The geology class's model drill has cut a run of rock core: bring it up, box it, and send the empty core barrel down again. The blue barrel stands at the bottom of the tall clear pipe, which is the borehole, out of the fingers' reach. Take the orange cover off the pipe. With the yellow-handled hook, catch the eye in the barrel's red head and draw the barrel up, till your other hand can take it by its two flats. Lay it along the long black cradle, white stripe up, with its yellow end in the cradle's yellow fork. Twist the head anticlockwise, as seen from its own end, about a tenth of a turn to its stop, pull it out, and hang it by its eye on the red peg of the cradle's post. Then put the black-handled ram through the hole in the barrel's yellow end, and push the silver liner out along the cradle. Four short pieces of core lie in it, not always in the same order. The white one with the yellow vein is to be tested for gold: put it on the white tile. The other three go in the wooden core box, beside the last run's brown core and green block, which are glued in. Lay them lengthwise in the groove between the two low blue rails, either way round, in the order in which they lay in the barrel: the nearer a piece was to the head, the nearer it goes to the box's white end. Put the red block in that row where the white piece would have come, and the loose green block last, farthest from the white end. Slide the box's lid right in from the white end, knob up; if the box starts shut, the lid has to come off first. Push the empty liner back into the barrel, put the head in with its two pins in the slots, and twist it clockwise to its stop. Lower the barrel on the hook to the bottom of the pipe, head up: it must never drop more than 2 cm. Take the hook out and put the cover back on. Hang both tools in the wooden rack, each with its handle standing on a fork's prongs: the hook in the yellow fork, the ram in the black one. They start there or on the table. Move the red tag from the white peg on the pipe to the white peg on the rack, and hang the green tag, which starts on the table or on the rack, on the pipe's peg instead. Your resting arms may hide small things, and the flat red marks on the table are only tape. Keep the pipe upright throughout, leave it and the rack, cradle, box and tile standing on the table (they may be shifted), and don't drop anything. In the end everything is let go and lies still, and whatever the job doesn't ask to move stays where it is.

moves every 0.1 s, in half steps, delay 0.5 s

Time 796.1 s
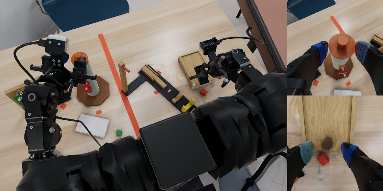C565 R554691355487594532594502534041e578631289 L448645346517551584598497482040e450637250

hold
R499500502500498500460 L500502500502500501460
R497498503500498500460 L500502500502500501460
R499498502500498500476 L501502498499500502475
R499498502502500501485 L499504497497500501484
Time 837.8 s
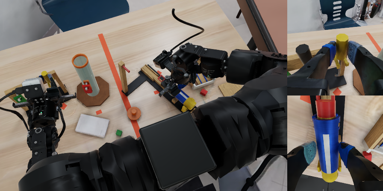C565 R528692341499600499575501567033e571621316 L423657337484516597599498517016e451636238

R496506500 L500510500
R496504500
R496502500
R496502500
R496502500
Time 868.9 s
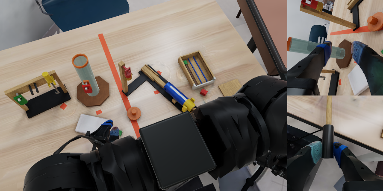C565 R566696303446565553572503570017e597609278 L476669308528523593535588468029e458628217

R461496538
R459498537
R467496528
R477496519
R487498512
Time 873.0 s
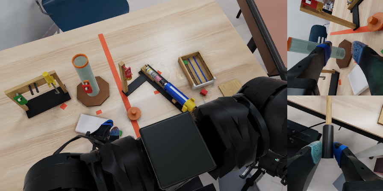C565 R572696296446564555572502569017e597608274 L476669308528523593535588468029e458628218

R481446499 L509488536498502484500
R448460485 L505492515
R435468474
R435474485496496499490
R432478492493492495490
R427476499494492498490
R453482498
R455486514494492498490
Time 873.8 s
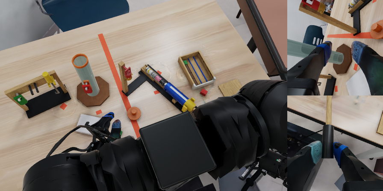C565 R566686294446564555572502569017e600601277 L477668313530524592542584465029e458630220

R448488528491486490490
R430478541491484494490
R455484527494492498490
R457486526495492496490
R448488528489486491490e498508506
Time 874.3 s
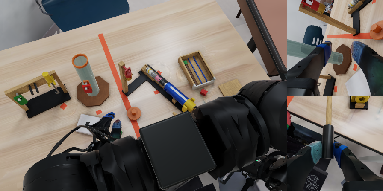C565 R551681291445569547569505573017e600599280 L477668313531524592542583464029e458630220

R429478543491484494490e495518502
R454482533497492497490
R454484529494492498490
R446486528488486493490
R427476542491486496490
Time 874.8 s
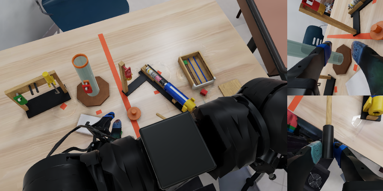C565 R539680296447578534560507579017e600600286 L477668313531524592543583464029e458630221

R452482533496492499490
R454484529497492497490
R447488524489486491490
R427478535489486496490
R433482538490486494490
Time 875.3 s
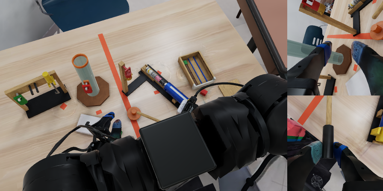C565 R526677303449584519551512585017e597607287 L477668313531524592543583464029e458630221

R441486534491486494490
R452490533494488493490
R464494526494490493490
R476496516495496496490
R482496512495496496490
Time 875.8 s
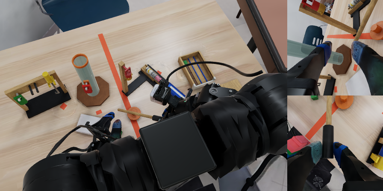C565 R511673310452588506542517589017e587622290 L477668313531524592543583464029e458630221

R484496508495496496490
R482494512496496499490
R485496509e486494529
R487498510497496497490e489490532
R491498511
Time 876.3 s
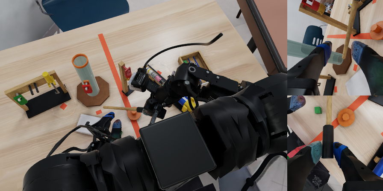C565 R501671316456590496535521591017e574631299 L477668313531524592543583464029e458630221

R491498511499498497490
R490496504
R494498504e494490519
Re500490517
R506500507
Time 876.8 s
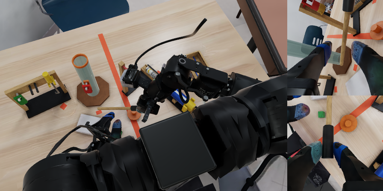C565 R497670317458590492532523592017e569631304 L477668313531524592543583464029e458630221

R504500506
R502500505
hold
hold
hold
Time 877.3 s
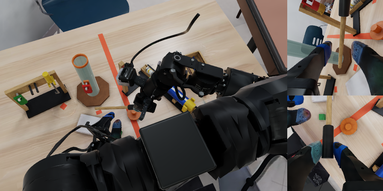C565 R495669318458590490530524592017e567630307 L477668313531524592543583464029e458630221

hold
hold
L504506512501498503500
L508512523
L507508520
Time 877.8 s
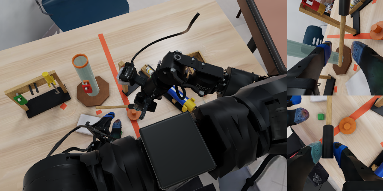C565 R495669318459591490531524592017e567630307 L477668313531524592543583464029e458630221

L503506519
L505506519
L505504519
L505504515
L503504510
L503504510
L504504512
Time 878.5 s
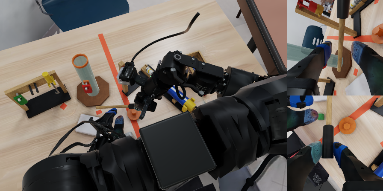C565 R495669318459591490531524592017e567630308 L479670318530523593543584465029e459633224

L505504515
L503504510
L499502504
hold
L497502501499498502471
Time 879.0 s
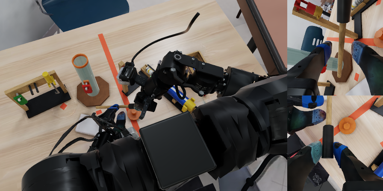C565 R495669318459591490531524592017e567630308 L480671321530523593543584465029e460635226

L497502501499498502471
L500500500500500500485
L500500500500500500492
L500500500500500500492
L500500500500500500492
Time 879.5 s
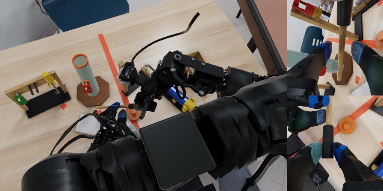C565 R495669318459591490531524592017e567630308 L480671323530523593543584465022e461636228

hold
hold
hold
hold
R500500500499500497505
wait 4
R500500500500500500514
R500500500500500500512
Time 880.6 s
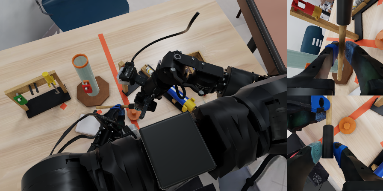C565 R495669318459591490531524592017e567630308 L480671323529524593543584465009e461636228

R499500497500500500506
hold
hold
hold
R501500498500498500510
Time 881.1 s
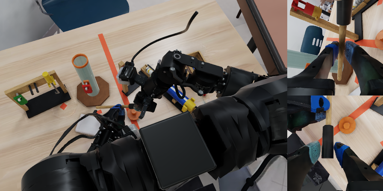C565 R495669319460591490531524592025e567630308 L480671323529524593542584465009e461636228

R501500498500498500510
R500500500500500500506
hold
hold
hold
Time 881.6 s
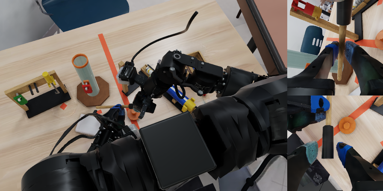C565 R495669319459591490532524592030e567630308 L480671323529524593542584465009e461636228

R513474505 L485496500502494494492
R525446512 L470492501504488489492
R519452518 L474494500504492491492
R520458530504508500500e520464530 L472494500503490488492
R528454537504514495500e524454536 L465490501505486483492
R532446554509518493500 L459490501506484481492
R518466531503510497500 L475496498504492489492
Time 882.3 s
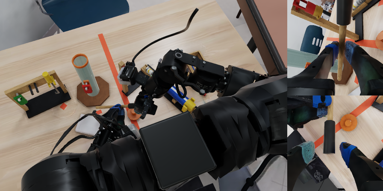C565 R497667318461591488531525592038e568628309 L479671323528522593545583467009e461636228

R516504535505512498500 L477494499504492491492
R525534545505518493500e519478506 L469490503504486484492
R532548554504522491500e521476506 L462488502506484481492
R525532540503516493500 L476494501503490486492
R520536532502514494500 L474496500503490488492
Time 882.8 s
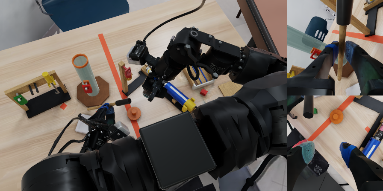C565 R503655326463593495539521590038e573621314 L470669323521515597559577475009e461635227

R520550536504516495500 L469492503504488484492
R527562539503518493500 L462492502505486483492
R518544525500512494500 L476494501505490487492
R515542528502512494500 L476496501505490487492
R516550536504516495500 L467494502505486483492
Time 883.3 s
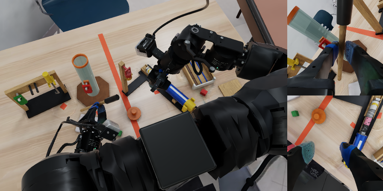C565 R508662334467594501551517585038e576617315 L463668322513511599569571483009e462636227

R522560541503520493500 L459492505505484483492
R514540525501512496500 L474492505506490490492
R515538528501512496500 L466494504507488483492
R517546537502514494500 L449494503509480473492
R516534526502510494500 L438494505509476471492
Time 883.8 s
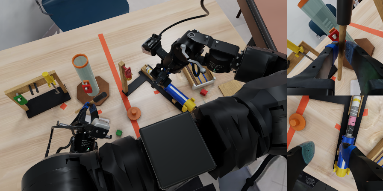C565 R513673344471595510563511577038e575619314 L454667322503506600580560494009e463636228

R505512509 L439498506509478471492
L440502504509478473492
L440504504509476473492
L440506504511476472492
L442506505511478472492
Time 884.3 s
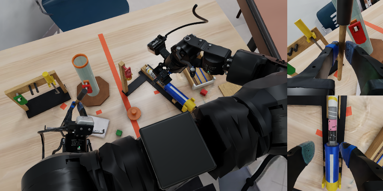C565 R518685352478596515572506569038e572622314 L443667322489502599589544509009e465637230

L464502505507486483492
L471502503505488487492
L469504503505488483492
L467504502504488484492
L473502502504490489492
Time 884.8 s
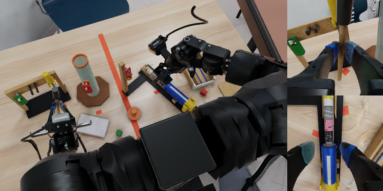C565 R518685352478596515573506568038e571623314 L428670321469500595593519530009e466639234

L481502505504492491492
L484502508503494493492
L485502509502496494492
L486502507502496494492
L486502507502496494492
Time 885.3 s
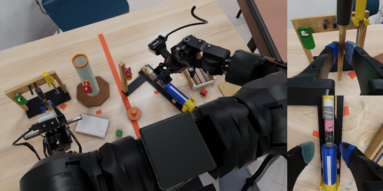C565 R518685352478596515573506568038e571623314 L420671321459501591591506541009e467640238

L486500507502496494492
L491500505
L497498503
hold
hold
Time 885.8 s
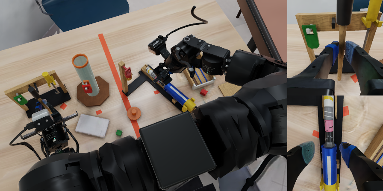C565 R518685352478596515573506568038e571623314 L416673322456502590590500544009e466641241

hold
R500514500504500495500 L496498509
R499530497508500490500 L493498519
R498538495505500493500 L490498526
R502536494 L490500526
R507526499501502496500 L491502522
R504522500 L491500518
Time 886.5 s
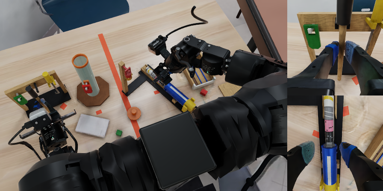C565 R518686353479596516572505569038e571623314 L415673323454502589589498546009e466641243

R501520498 L491500516
R504516500 L493500512
R503510497 L497504507
R503504497 L501508503
R501502498500500500463 L504512501
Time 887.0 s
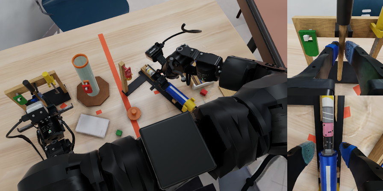C565 R517692352482596520572499569038e568625313 L412673328454502589589498546009e464641248

R503502499500500500463 L504514501
R503502499500500500478 L504510501
R503502499498500499486 L502504501
R503502499498500499486 L502500501
R502500501500500500486
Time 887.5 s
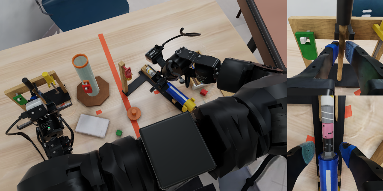C565 R517695352482596520572499569030e567626313 L411674330454502589589498546009e463641251

hold
hold
R502486505 L501500503500500500514
R503472510
R503458510 L502500501500500500512
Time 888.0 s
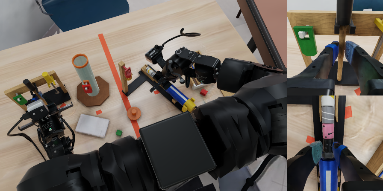C565 R517695352482596520572499569015e567626313 L411676330453502588588497547009e462641252

R496448509
R514444519503508503490 L508500480
R533442531501514503490 L514500460
R531458530502514501490 L511504461
R534476533504514501490 L492502462493500497511
R549490535501518503490 L476496458489500496511
R566492546502524501490 L468494451489500496506
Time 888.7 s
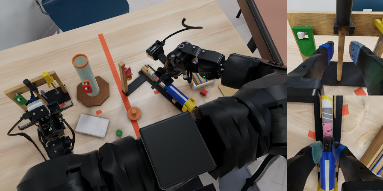C565 R518688352483597518572499569015e570624314 L411675330454502589589497546022e463641251

R547496532502518501490 L478498463493500497500
R541504532501516503490 L476496475493502497511
R550512537499518502490 L468498478489502496510
R562516544500522500490 L458496476488500497505
R543508532502516501490 L472496484493500497500
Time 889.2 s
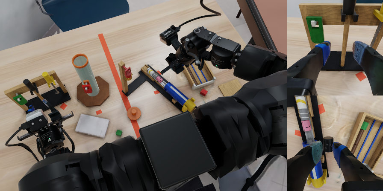C565 R529681360485596521581500559015e575619314 L412676321455508589589497545033e464641242

R532514528502514501490e490510498 L486496492
R526520528501512503490e485514500 L495498496
R526524521499512502490 L495498496
R521520517500510500490 L495498496
R514512519502508501490 L495498496
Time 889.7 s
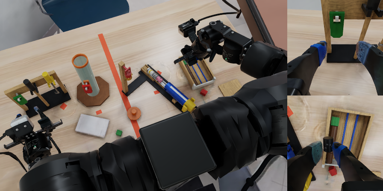C565 R542684367488597522589501546015e577619313 L405676315457517588590497545043e461639236

R507504514 L496498499
R502504512
R499508508
R498510506502502501490
R500510506
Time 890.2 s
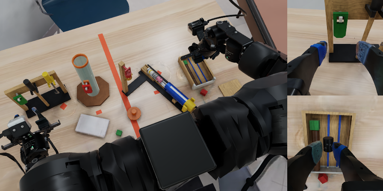C565 R548690371489597523593502537015e574620314 L404676314457518588590497544043e460639236

R500512504
R498508506
R499502504
R496498505
R496496505
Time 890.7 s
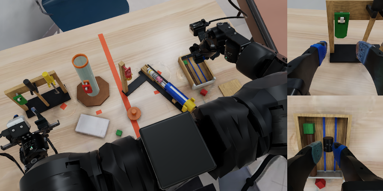C565 R549692373489597524594502535015e573621314 L404676314457518588589497545043e460638236

R496496505
R496496505
R499496504
hold
hold
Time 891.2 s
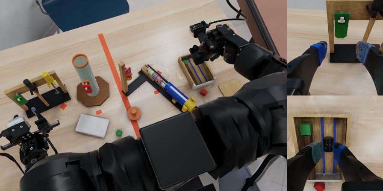C565 R550694373489597524594502535015e572622314 L404676314457518588589497545043e460638236

R499504502 L495504513
R497506501 L491510527498498499500
R496506500 L493506523
R498508499 L495504522
R500508500 L494506521
R501508498 L493506523
R500506500 L495504517
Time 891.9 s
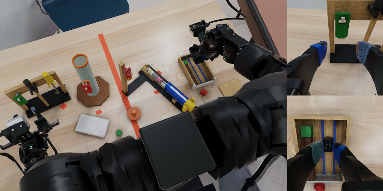C565 R549694373489596525594502535015e571622314 L403676315456518588589497545043e460639237

R500508500 L498504516
R498510499 L498504516
R499512497 L497504518
R498508499 L502502512
R500508500 L504502506
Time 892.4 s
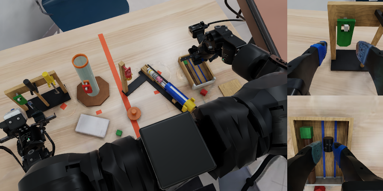C565 R549696373489596525594502535015e570623315 L400677320455519587588497546043e458639242

R500508500 L505502504
R501506498 L505502504500502500460
L505502504500502500460
L505500504500502500472
L503500503500500500477
